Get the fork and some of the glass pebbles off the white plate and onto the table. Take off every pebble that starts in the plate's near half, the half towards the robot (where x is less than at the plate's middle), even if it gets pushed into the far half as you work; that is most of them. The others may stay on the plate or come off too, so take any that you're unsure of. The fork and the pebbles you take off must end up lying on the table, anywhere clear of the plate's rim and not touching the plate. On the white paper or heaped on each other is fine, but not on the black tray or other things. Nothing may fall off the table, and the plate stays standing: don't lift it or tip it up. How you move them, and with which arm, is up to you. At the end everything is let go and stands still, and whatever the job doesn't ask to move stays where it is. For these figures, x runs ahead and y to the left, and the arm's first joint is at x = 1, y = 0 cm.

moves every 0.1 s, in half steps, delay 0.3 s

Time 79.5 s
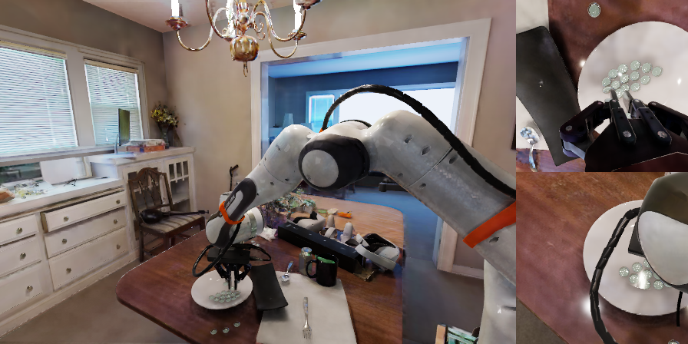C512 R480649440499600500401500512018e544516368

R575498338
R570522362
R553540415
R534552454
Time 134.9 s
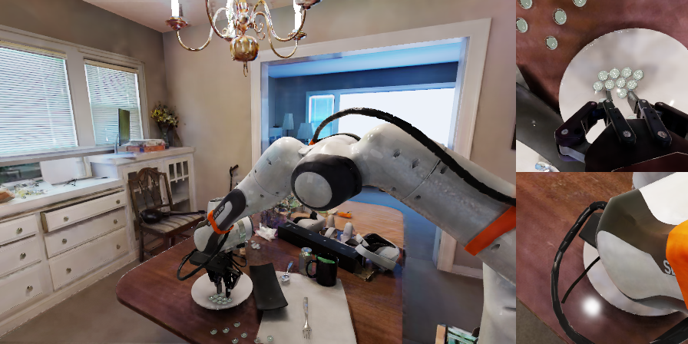C512 R471656442501600499411501546034e539527369

R498508497
R498504497501500502466
R498500497501500502466
R499500496501500502469
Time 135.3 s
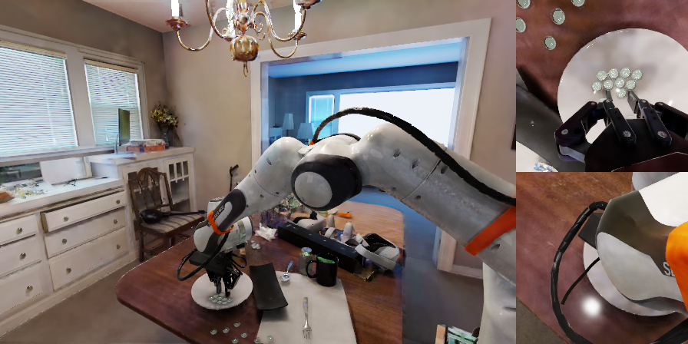C512 R471656442501600500411501546034e539527369

R499500496500500500480
R503478493500504500483
R503456493500508500483
R534436464500518500483
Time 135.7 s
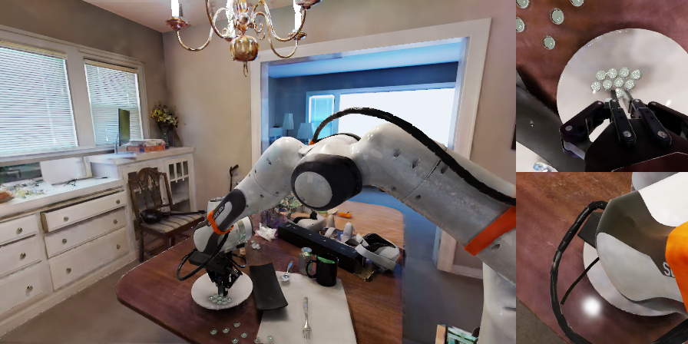C512 R471656442501600500411500546018e539527368

R566420437500526500490
R600428409500534500490
R622438388498536501490
R635452375497540502490
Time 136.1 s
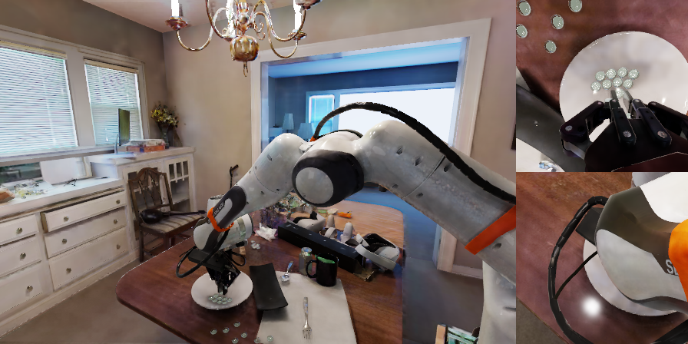C512 R472652440500600501414500552018e541521366

R641462373497540502490
R642470375498540501490
R639472377499540503490
R634478380499542503490
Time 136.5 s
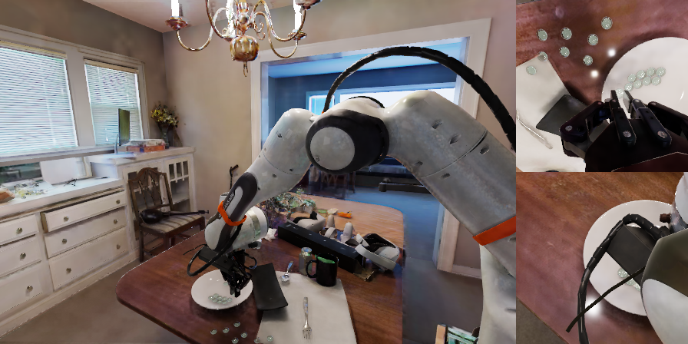C512 R487647426501600501425500566018e545506358

R630482383498542504490
R615502399499542506490
R599518414501542504490
R562534445501540504490
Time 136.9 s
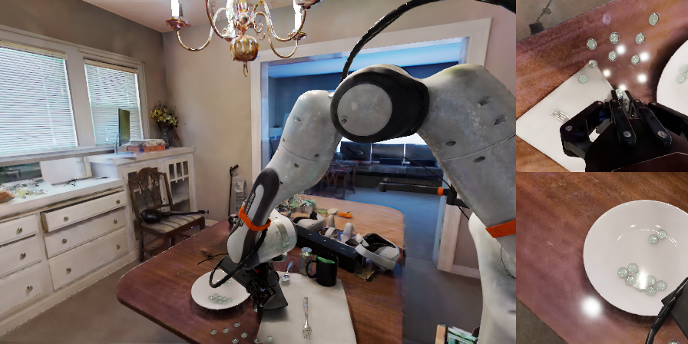C512 R507647408502600500439501579018e551495351

R528546473501540504490
R502540496501528504490
R491536511501518504490
R489528520501512504490
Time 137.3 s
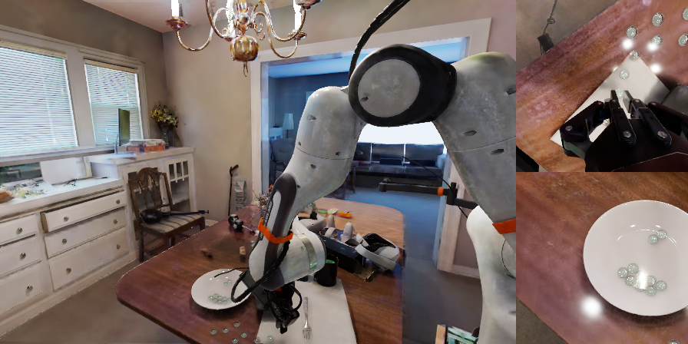C512 R520652396502600500455501589018e553491348

R483520521501508504490
R480516521501506504490
R479514519501504504490
R479514519501504504490
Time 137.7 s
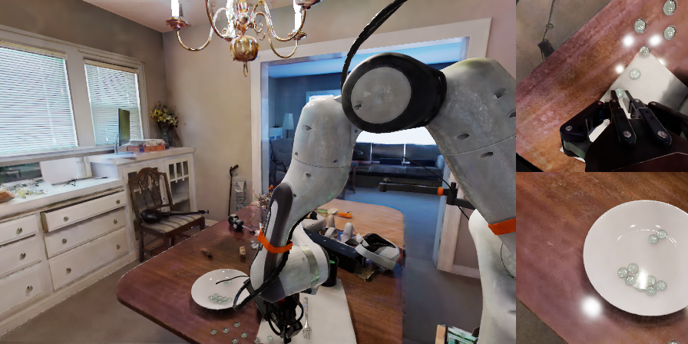C512 R521656395502600500460501592018e552494349

R481514518
R482514520
R482512520
R482510520
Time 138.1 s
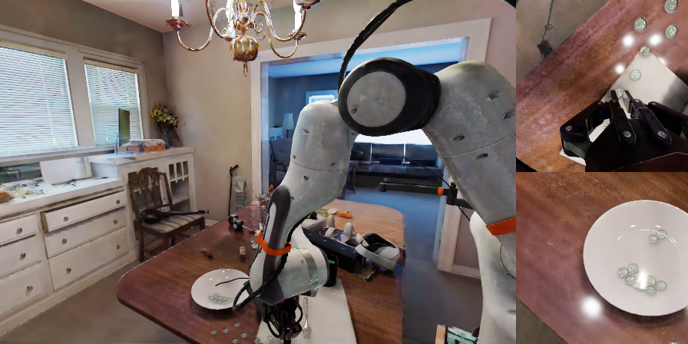C512 R521658395502600500461501592018e551495350

R482510520
R482508520
R482508520
R482508520
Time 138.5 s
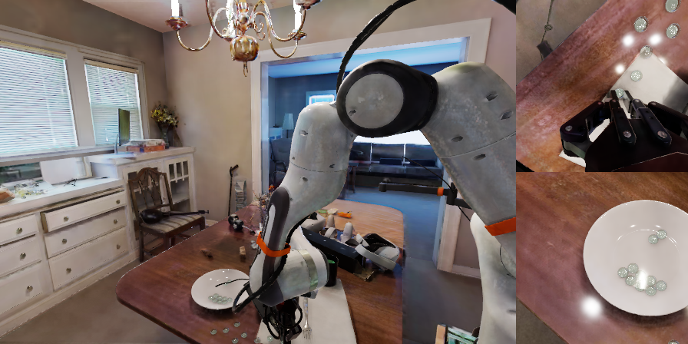C512 R521658395502600500462501592018e550495351

R482508520
R482508520
R485510517
R490510514
R496508508
R498508504
R501508502
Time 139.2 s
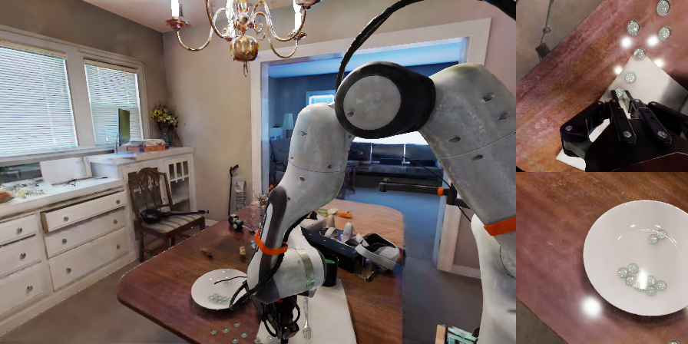C512 R519658397500600500462500593018e550496351

R501508502
R501500502500500500514
R501492502500500500507
R499458503501500497507
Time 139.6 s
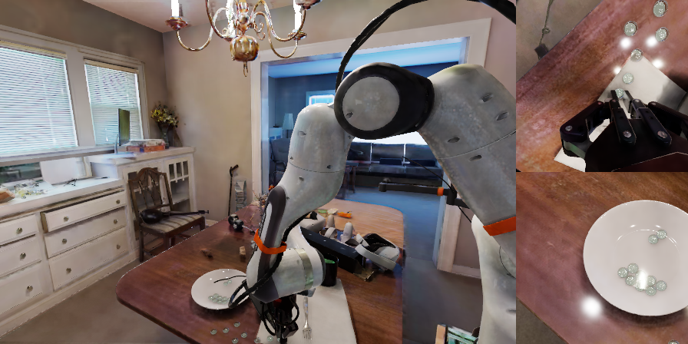C512 R519658397500600500462500593018e550496352

R499422503
R466404528501500497526
R433394547498500497526
R403416570495502496522
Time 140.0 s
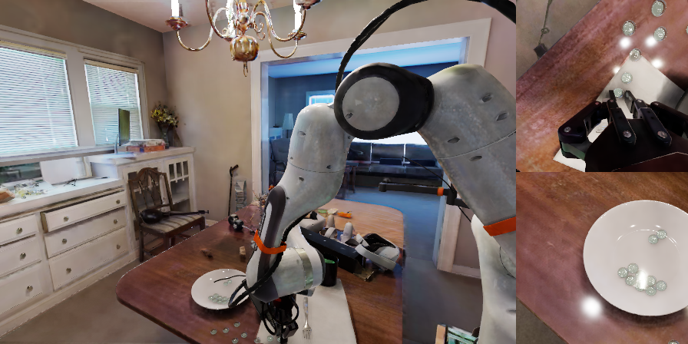C512 R519657400500600502462498593024e551495350

R389442592495502493512
R384470607498502490500
R384494617501502487500
R383514623501502484500
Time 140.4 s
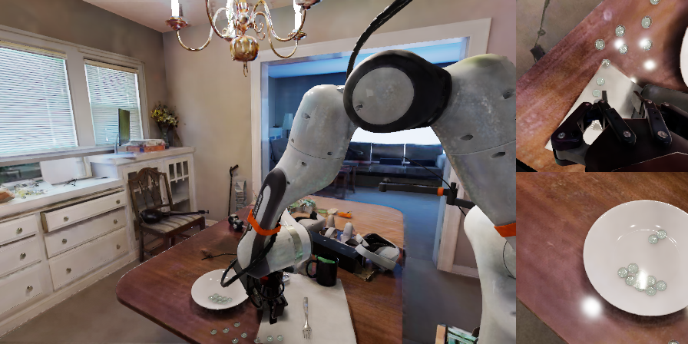C512 R505644409499600501462498592050e551494347

R382526625501502484500
R403540609503502483500
R422550591503500483500
R452548557503500486500
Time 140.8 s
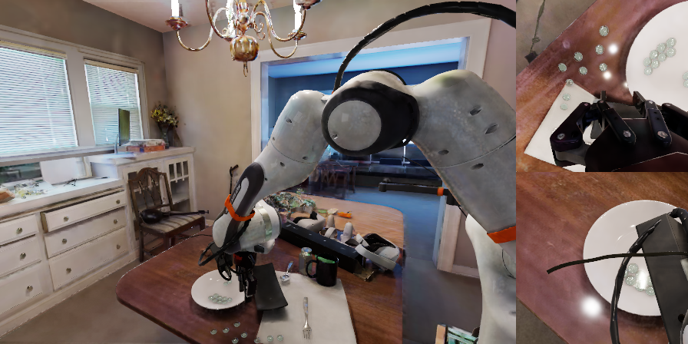C512 R487642424500600501462499592050e544503352

R476542532501500487500
R490522514502502489500
R496504505502502492500
R498490501500502493500
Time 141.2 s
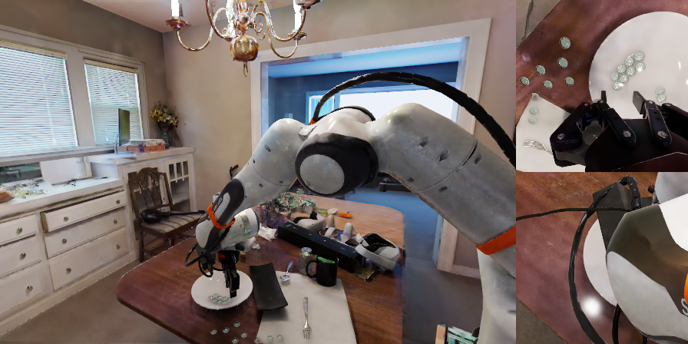C512 R478650435504600502461500592050e538517357

R503484501500502493500
R504482499500502493500
R508484497500502493500
R508486497500502493500
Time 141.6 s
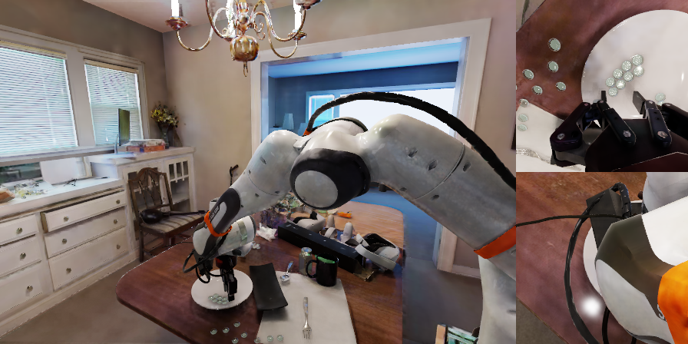C512 R476653436504600503461499592050e536521358

R509486496499502491500
R509486496499502491500
R509486499500502493500
R509486499500502493500
R509486499500502493500
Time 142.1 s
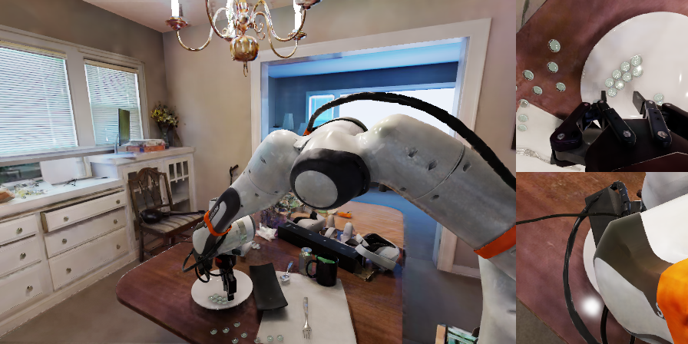C512 R476653436504600502461500592050e536521358

R509486499500502493500
R509486499500502493500
R509486499500502493500
R508486497500502493500
R505488497
R503490498
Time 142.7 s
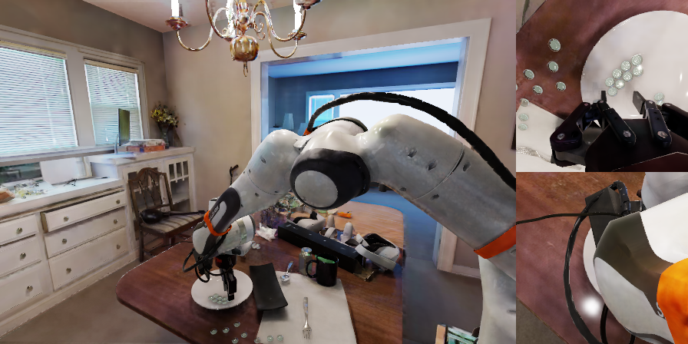C512 R477652436506600503461500592050e536521358

R503492498
R503492498
R503492498
R503494498
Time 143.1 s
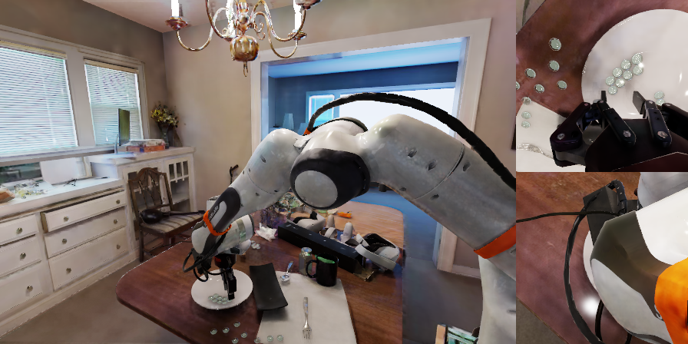C512 R477652436507600502462501592050e536521358

R503494498
R504494499
R504494499
R504502499501500502500
R503508501
R503514501
R503518501
R503520501
R500522500
R499522498
R499522498
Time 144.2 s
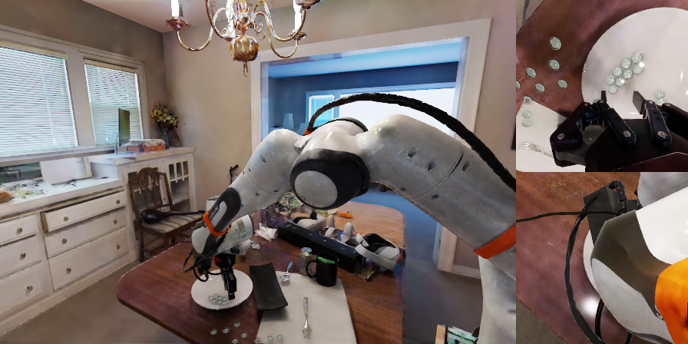C512 R477652436508600502462501593050e536521358

R497520499
R497518499
R496516501
R494514502502500506500
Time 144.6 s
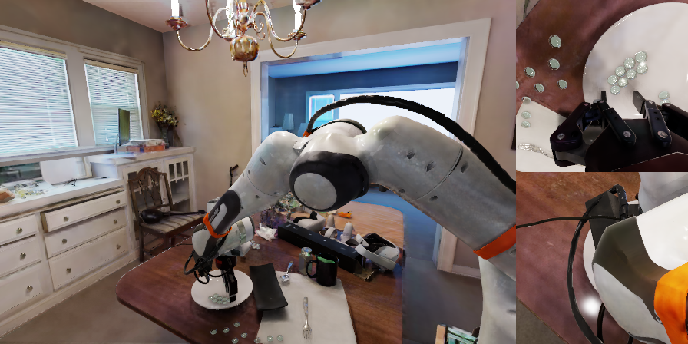C512 R478654435509600502462502593050e536522359

R494512502502500506500
R494512502502500506500
R494512502503500505500
R494512502
R494512502
R494512502
R494512502
R496512501
R499510498
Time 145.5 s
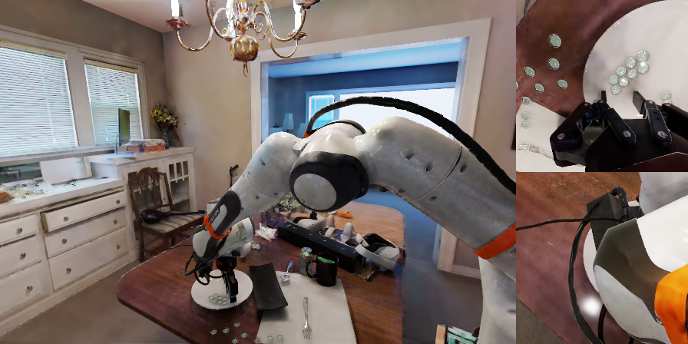C512 R478654436509600502462501593050e536522359

R501508494
R503508493
R503508493
R503508493
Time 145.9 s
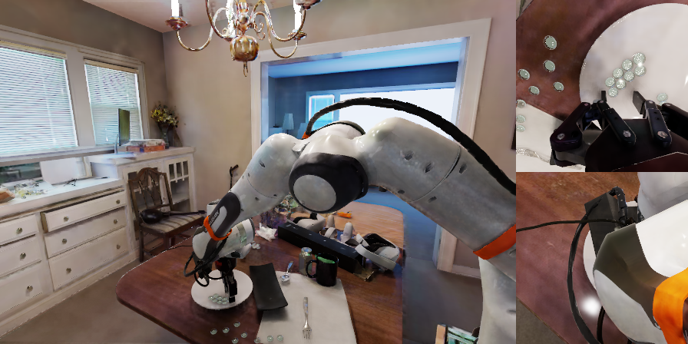C512 R477655436508600504462499592050e536523359

R503508493
R504508492
R504506492498502501460
R504504492498502501460
R504506492498502501460
R504504495498500501464
R502502496498500501475
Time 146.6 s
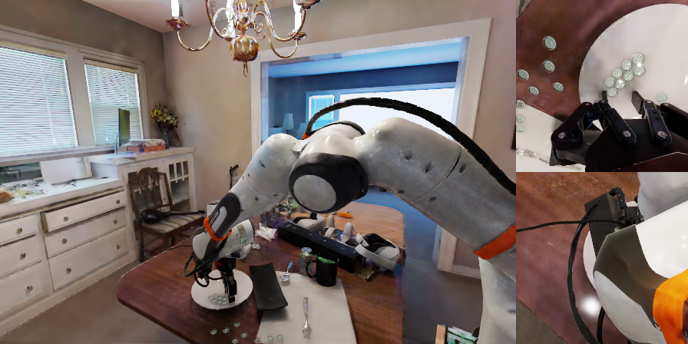C512 R477655436507600504462499592036e536523359

R502502499498500501483
R501476497498498501483
R501452497497496502483
R521432461497490502490
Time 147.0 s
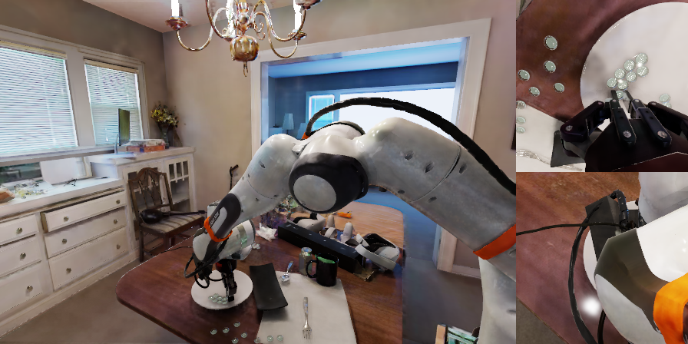C512 R477656436507600504462499592017e536522358

R543414422495484503490
R569418379495478503490
R588428349495476503490
R601446333495474503490
R609458327497474502490
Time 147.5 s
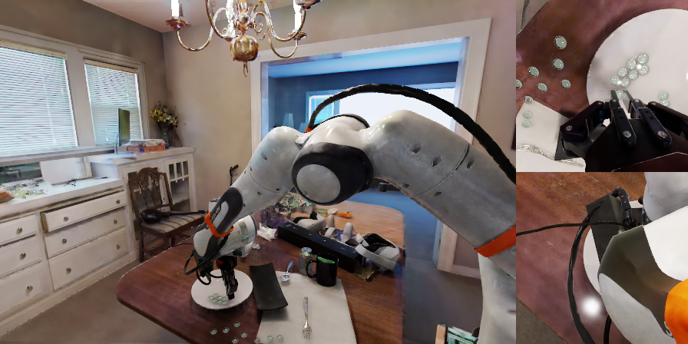C512 R479650431505600503458499591017e538515355

R610468329495474503490
R608474333495474503490
R597496355496474505490
R584516376496474505490
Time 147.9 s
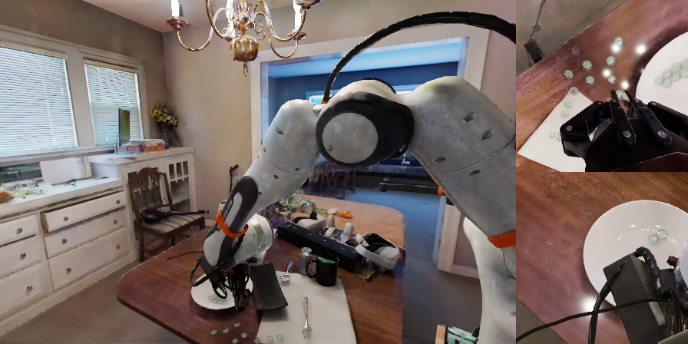C512 R491647408504600502448500586017e544501346

R557534421497476507490
R534546462497478507490
R516538491497484507490
R505530511498490504490
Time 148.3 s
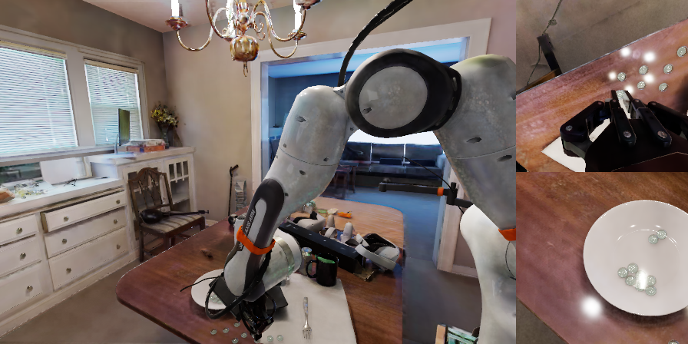C512 R503651387503600501438501579017e549494342

R501520516
R496512515
R489508512
R488506511
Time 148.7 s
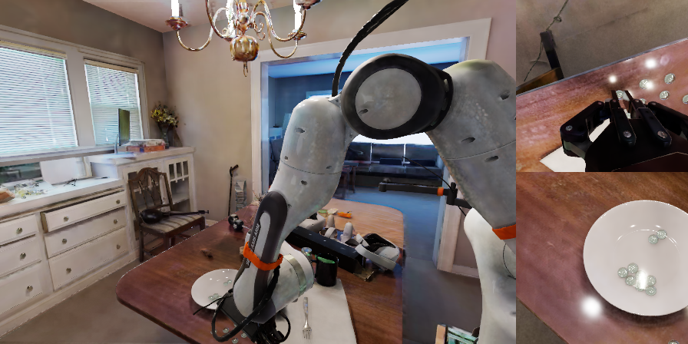C512 R506657385501600501433500575017e548496344

R488508511
R489510512
R490508514
R490506514
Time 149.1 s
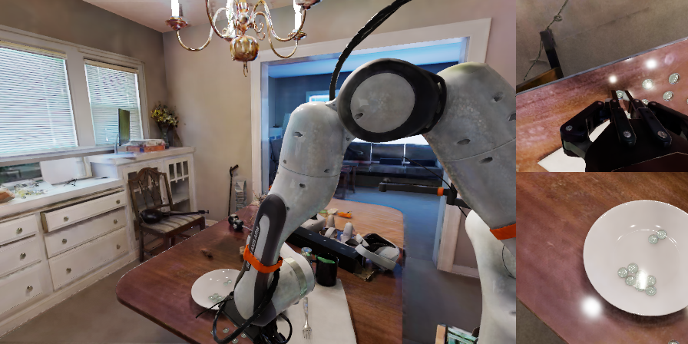C512 R506658385501600501433500574017e547496345

R492506513
R492506513
R492506513
R492506513
